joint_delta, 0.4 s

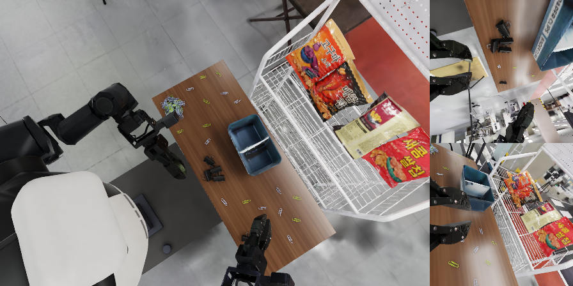R joints 27 -25 -29 -140 -95 58 -32, 381 -238 191, 75 33 -58, -2 -85 -52, 22. L joints 15 17 9 -127 81 89 3, 238 38 115, 14 -84 -52, -33 -54 78, 22. Camera 303 -63 1002, 10 15 -98, 83 -56 0

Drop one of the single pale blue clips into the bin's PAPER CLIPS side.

R391413627528302466173499 L448585447553808435846499
